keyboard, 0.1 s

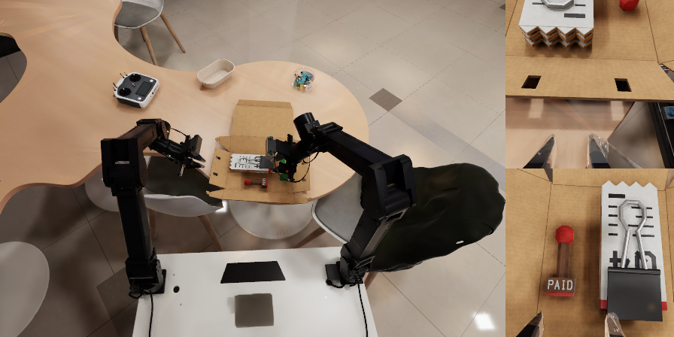R 82 769 490, -61 79 4, 8 0 100, 39. L -187 839 543, 76 64 -5, -7 0 -100, 21. Camera 875, 0 85 53, 100 -1 0

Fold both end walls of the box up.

R> d12 w4 x3 L> x1
